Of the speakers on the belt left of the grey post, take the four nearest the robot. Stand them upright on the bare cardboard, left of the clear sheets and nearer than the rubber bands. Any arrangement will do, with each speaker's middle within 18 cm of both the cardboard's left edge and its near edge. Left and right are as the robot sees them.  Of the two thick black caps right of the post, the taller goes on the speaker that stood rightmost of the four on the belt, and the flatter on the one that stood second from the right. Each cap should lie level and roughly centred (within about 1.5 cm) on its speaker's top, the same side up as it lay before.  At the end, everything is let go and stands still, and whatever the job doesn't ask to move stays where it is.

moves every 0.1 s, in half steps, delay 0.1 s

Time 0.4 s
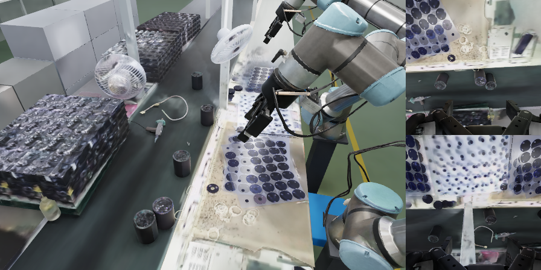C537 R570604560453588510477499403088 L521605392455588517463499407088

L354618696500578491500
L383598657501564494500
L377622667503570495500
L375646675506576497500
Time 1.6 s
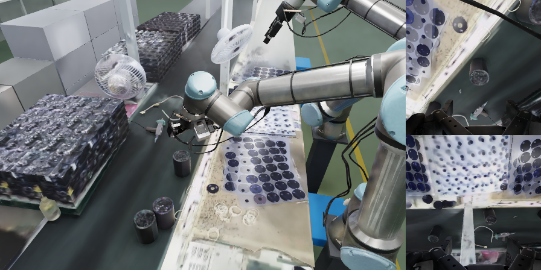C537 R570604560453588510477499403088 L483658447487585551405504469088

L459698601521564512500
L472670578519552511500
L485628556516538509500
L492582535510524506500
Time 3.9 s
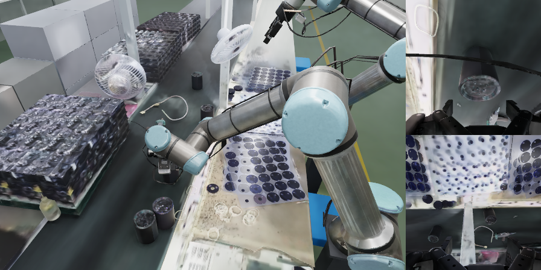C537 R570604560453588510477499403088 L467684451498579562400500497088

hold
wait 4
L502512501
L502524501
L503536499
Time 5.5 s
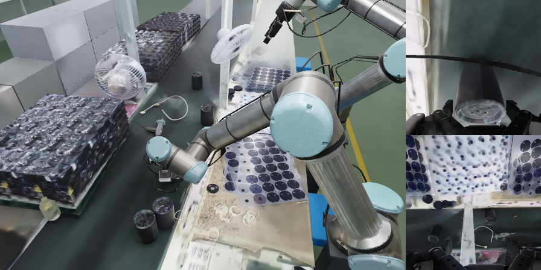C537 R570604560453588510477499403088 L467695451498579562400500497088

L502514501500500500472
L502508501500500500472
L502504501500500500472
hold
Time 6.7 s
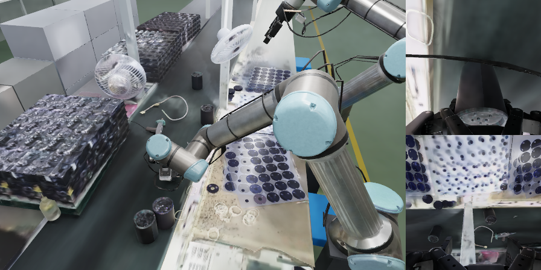C537 R570604560453588510477499403088 L467690451499579562400501497073

L497450501
L497462501
L498474499
L498482499
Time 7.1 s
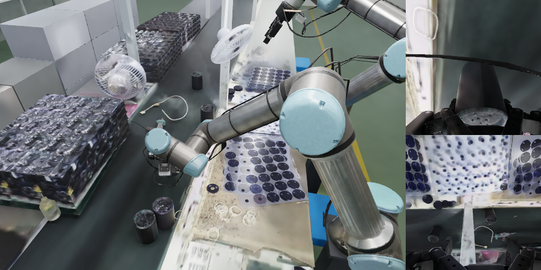C537 R570604560453588510477499403088 L467686451499579562400501497073

L498486499
L497490501
L497492501
L498496499
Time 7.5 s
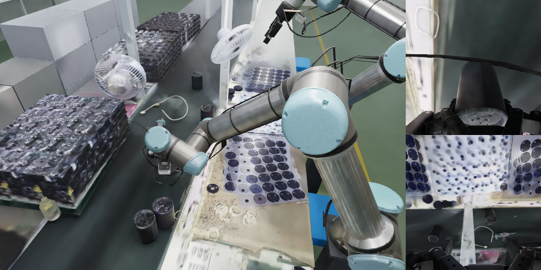C537 R570604560453588510477499403088 L467684451498579562400500497073

hold
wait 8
L508500498
L529488484497504501490
L561472465496512500490
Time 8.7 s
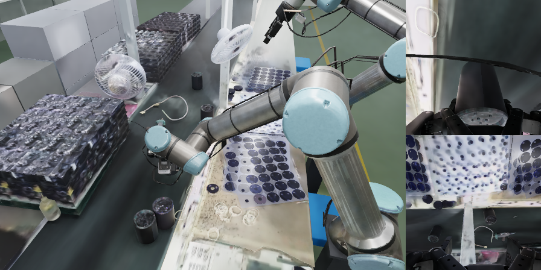C537 R570604560453588510477499403088 L468684450499579562400500497073

L601452442495520502490
L647438417492528502490
L692432394492534502490
L735430375493540501490
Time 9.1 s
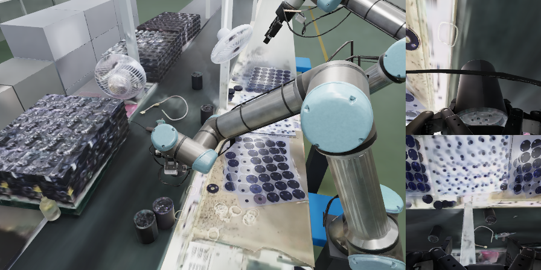C537 R570604560453588510477499403088 L481678443503580559400500506073

L694448400495532502490
L721456388496536500490
L747468379496540500490
L702478402498534499490
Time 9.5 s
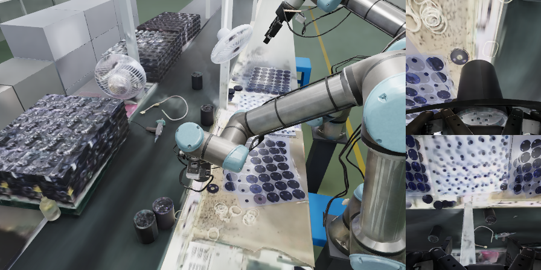C537 R570604560453588510477499403088 L507672429512582556402500521073

L733488390498538499490
L757504385501542498490
L708506408501532498490
L732520401504536497490
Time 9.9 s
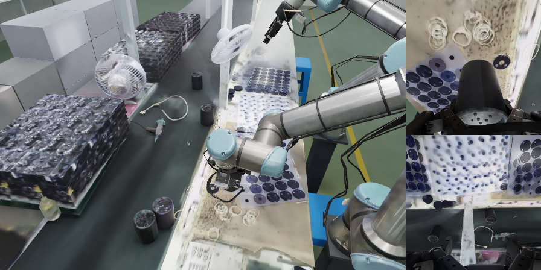C537 R570604560453588510477499403088 L535670416521582553407500537073

L742534399504538497490
L692532419504530497490
L702542418505532498490
L694552423506530497490
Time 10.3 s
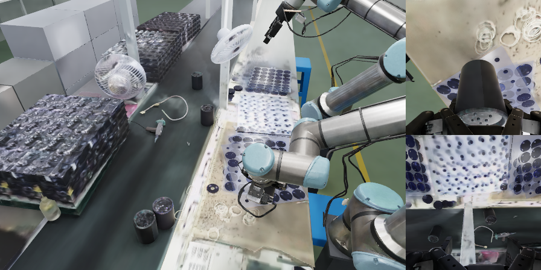C537 R570604560453588510477499403088 L564675404530581550414501550073

L691556426506530497490
L670556435506526497490
L630546451506520497490
L587532468504512497490
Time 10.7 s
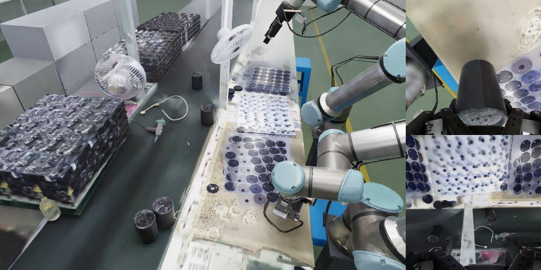C537 R570604560453588510477499403088 L584681396537579549420500560073

L551518483503508499490
L525508491
L512504495
L505502498
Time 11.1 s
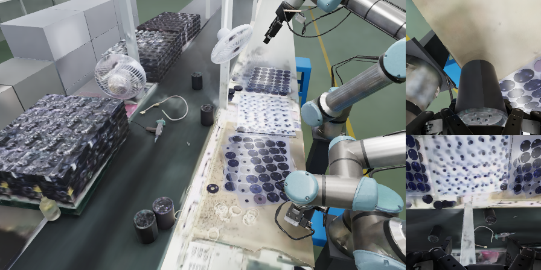C537 R570604560453588510477499403088 L589683395538579549421500562073

hold
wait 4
L499510502
L497522501
L497528501
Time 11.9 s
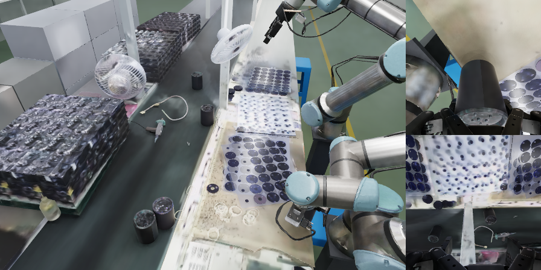C537 R570604560453588510477499403088 L589683395538579549421500562073

L497530501
L498528499
L500522500500500500515
L500516500500500500515
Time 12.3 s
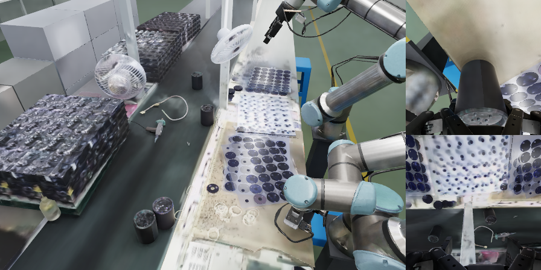C537 R570604560453588510477499403088 L589687395538579549421500562073

L500510500500500500515
L500506500500500500515
L500490500500500500512
L500478500
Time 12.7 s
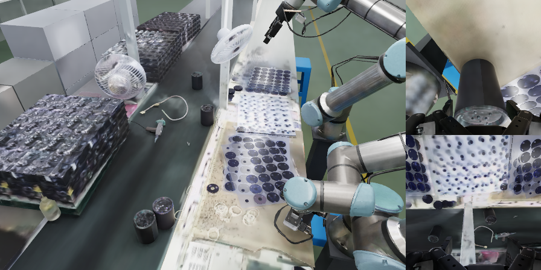C537 R570604560453588510477499403088 L589688395538579549421500562088

L500466500
L497456501
L498452499
L498450499
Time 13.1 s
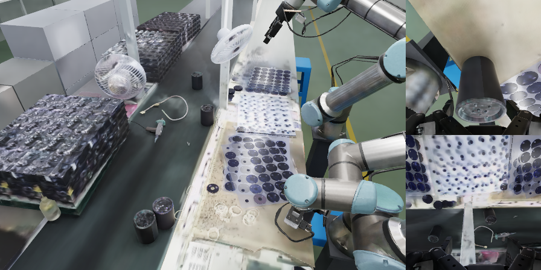C537 R570604560453588510477499403088 L589683395538579548422500562088

L498448499
L500448500
L500458500
L500470500
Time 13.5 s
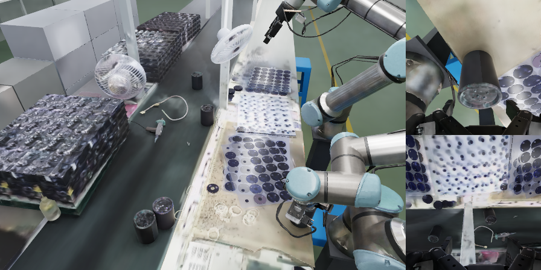C537 R570604560453588510477499403088 L589678395538579548422500562088

L500482500
L497490501
L497494501
L497496501
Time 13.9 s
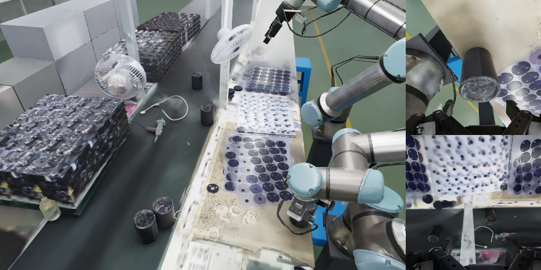C537 R570604560453588510477499403088 L589676395538579549422500562088

hold
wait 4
L494498503
L474488513497498501500
L442472530496496500500
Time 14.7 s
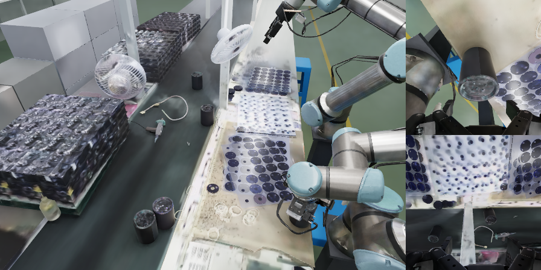C537 R570604560453588510477499403088 L587675395538579548421500562088

L402454555495494502500
L362436583492492502500
L323426619491490504500
L289420655490486506500
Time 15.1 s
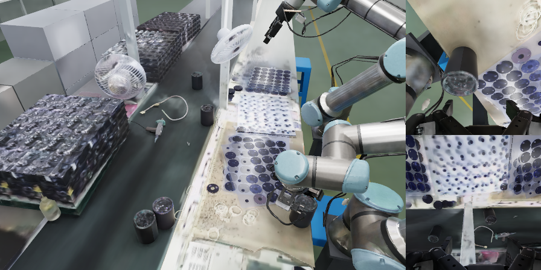C537 R570604560453588510477499403088 L576669402536580547420501560088

L330438632493490505500
L312442663493488505500
L299450699493486505500
L340464667495488504500
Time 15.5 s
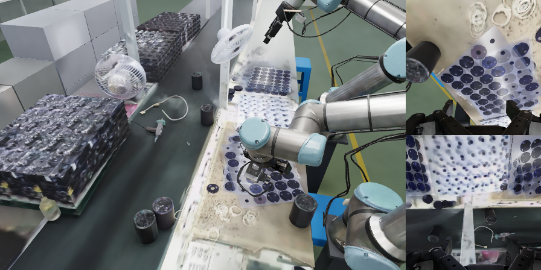C537 R570604560453588510477499403088 L552661420532583546417501556088

L322472712495486504500
L371484661498488503500
L352492711499486502500
L342506762501484503500
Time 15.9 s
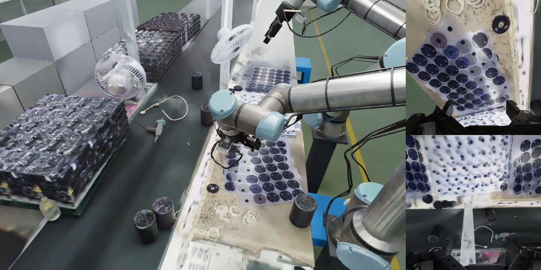C537 R570604560453588510477499403088 L531657446528584547414500550088

L371510721501486503500
L369526766502484501500
L411524700502488501500
L410540743503486499500
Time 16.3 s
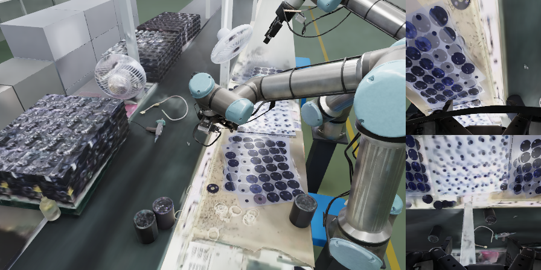C537 R570604560453588510477499403088 L515659475524584549411499545088

L419558780505484498500
L437552731505488498500
L449568758505486498500
L465580767506486497500
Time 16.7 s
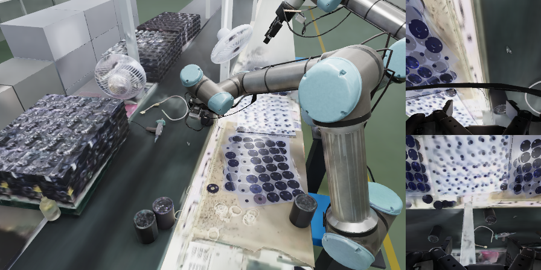C537 R570604560453588510477499403088 L506665505521583552408499540088

L478566712506488497500
L490576719506488497500
L504580711507488495500
L512584704507488495500
